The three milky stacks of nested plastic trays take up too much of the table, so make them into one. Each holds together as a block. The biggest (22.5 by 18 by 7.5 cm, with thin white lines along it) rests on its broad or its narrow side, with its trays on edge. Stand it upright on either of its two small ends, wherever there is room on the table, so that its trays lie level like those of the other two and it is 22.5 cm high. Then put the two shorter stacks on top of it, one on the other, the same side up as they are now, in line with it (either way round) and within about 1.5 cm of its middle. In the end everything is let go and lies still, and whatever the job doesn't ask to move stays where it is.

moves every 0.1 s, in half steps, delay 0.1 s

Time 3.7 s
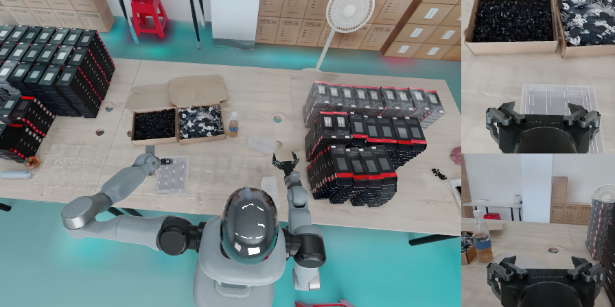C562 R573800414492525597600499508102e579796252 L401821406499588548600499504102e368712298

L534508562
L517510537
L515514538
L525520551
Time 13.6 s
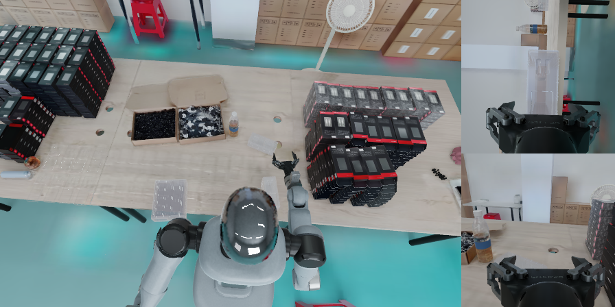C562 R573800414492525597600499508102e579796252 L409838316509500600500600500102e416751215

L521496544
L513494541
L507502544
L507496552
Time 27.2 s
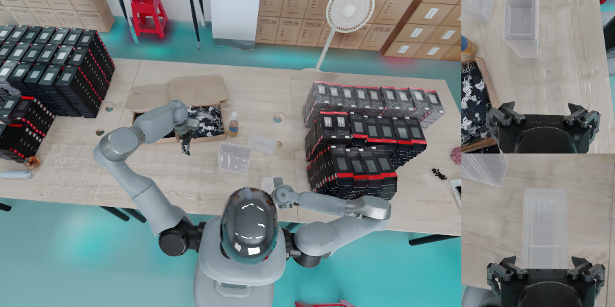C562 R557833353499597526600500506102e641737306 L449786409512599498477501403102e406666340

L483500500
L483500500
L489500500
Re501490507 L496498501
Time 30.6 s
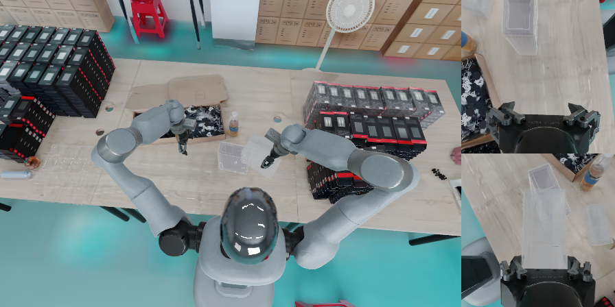C562 R540766380478597513555501583074e604645311 L446786409512599498477501403102e404667339

R467486541501486501490e442484524
R463492542501488501490e429480525
R463500545501484499490
R452500559503482500490
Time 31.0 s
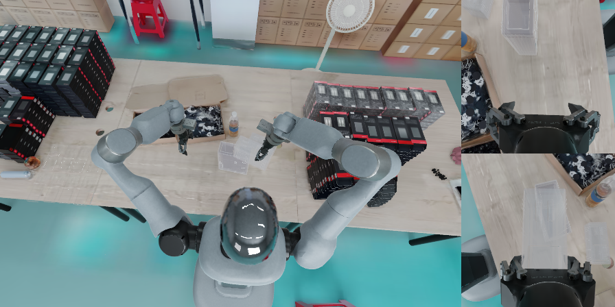C562 R532764389476597510544501590074e592643318 L446786409512599498477501403102e404667339

R462500541501486499490e453508535
R459500544501486499490e453510535
R456504546501486499490
R453504549501486501490
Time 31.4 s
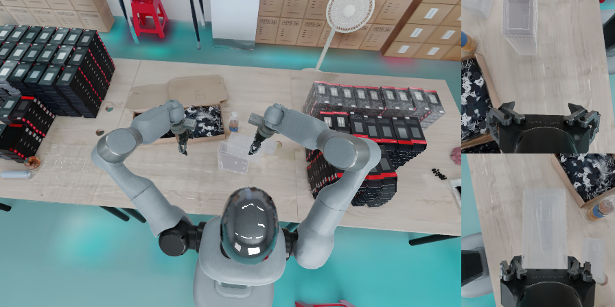C562 R522765399476597508532501595074e582645327 L446786409512599498477501403102e404667339

R459502541501486501490
R477500525501494501490
R484510518501496501490e501520521
R486518514e506524523
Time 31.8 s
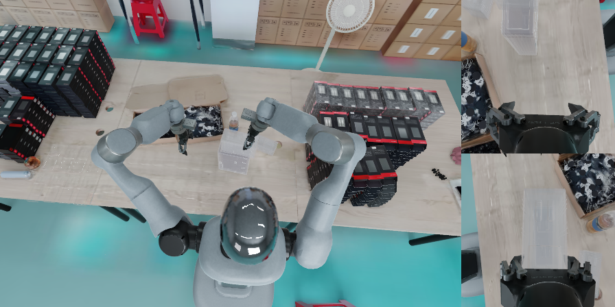C562 R517765404475597507527500596074e578649332 L446786409512599498477501403102e404667339

R486520514500496500490
R489514511
R490510510500496500490
R490510510
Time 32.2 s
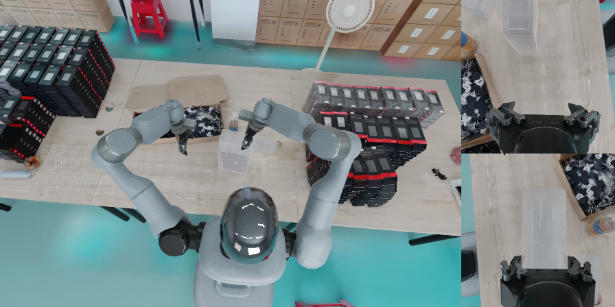C562 R515769406475597506524500597074e577652336 L446786409512599498477501403102e404667339

R491510511e508518514
R491510508501498501490e511518514
R491508508
R496504507
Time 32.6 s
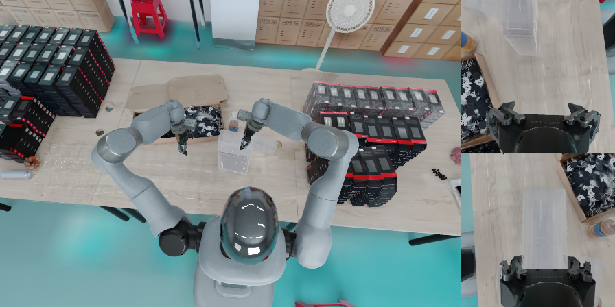C562 R513771407475597505523501597074e578655339 L446786409512599498477501403102e404667339

R499500504
hold
hold
R497504500
R496510499
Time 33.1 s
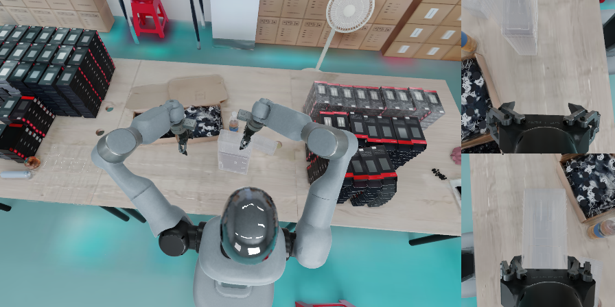C562 R513772408475597506523500597074e578656339 L446786409512599498477501403102e404667339

R494512494
R494514494
R493514496
R496514496
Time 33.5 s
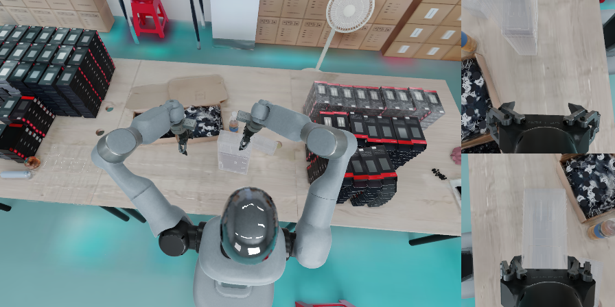C562 R513774407475597506523500597074e578657340 L446786409512599498477501403102e404667339

R496514496e510514510
R497514497e513516510
R500514497
R501508499
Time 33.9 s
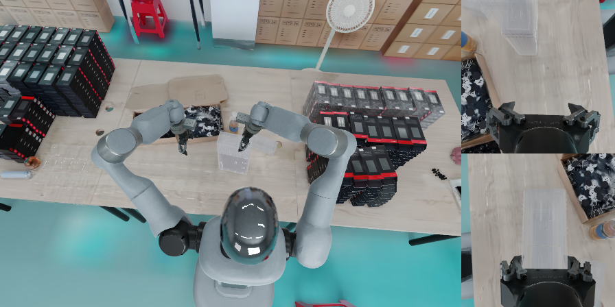C562 R512776407475597506523500597074e579658341 L446786409512599498477501403102e404667339

R501506496
R500500500
hold
hold
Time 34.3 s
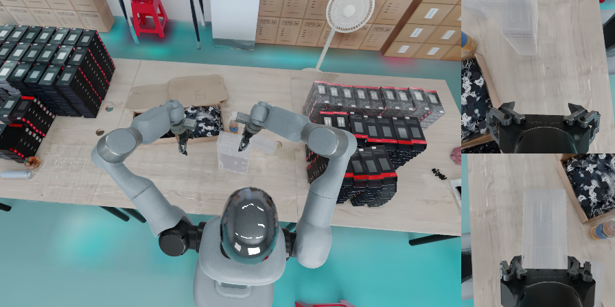C562 R512776407474596506523500597074e579659341 L446786409512599498477501403102e404667339

hold
hold
R501500501500500500528
R500500500500500500528
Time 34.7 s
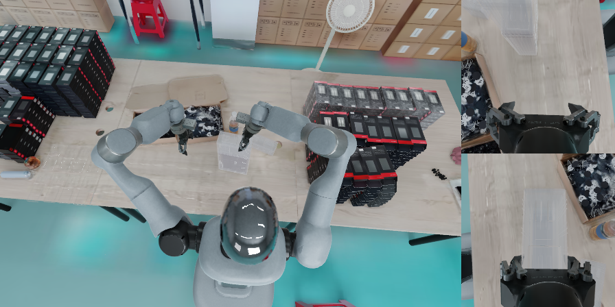C562 R512776407474596506523500597075e579659341 L446786409512599498477501403102e404667339

R500500500500500500525
R501502499500500500510
hold
hold
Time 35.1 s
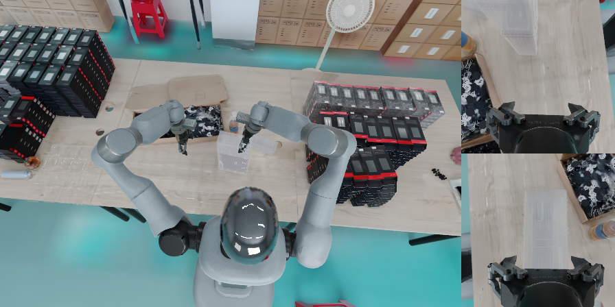C562 R512776408474596506523500597100e579659341 L446786409512599498477501403102e404667339

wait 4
R507472499
R514446497
R538420502501496501500
R555412502503490503500
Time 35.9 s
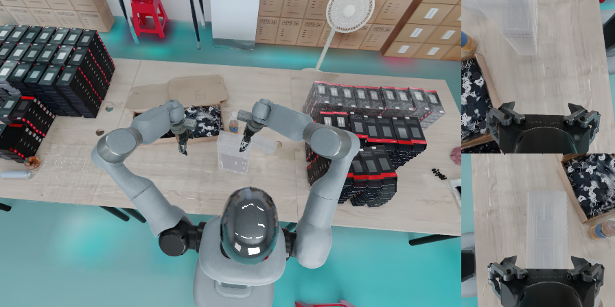C562 R514770406474596505522501598100e581656339 L446786409512599498477501403102e404667339

R569446510504484504500
R573482514503480506500
R576504512500480506500e566530499
R571518517501486507500e568542506
